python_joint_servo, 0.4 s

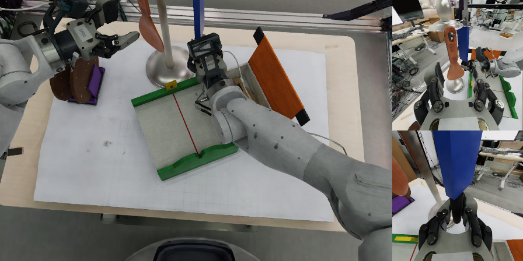R joints -17 -82 -21 -56 8 23 -21, 669 76 160, 88 46 -10, 46 -89 0, 13. L joints 47 -40 -52 -79 24 -39 -15, 596 208 330, 60 -79 -12, -80 -60 0, 72. Camera 192 37 906, 31 2 -95, 8 -100 0
right.servo_j([-0.303, -1.439, -0.366, -0.985, 0.145, 0.406, -0.372])
right.gripper.move(0.013)
left.servo_j([0.813, -0.706, -0.916, -1.383, 0.420, -0.680, -0.258])
left.gripper.move(0.072)

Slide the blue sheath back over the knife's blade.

right.servo_j([-0.315, -1.494, -0.362, -0.924, 0.149, 0.399, -0.361])
right.gripper.move(0.000)
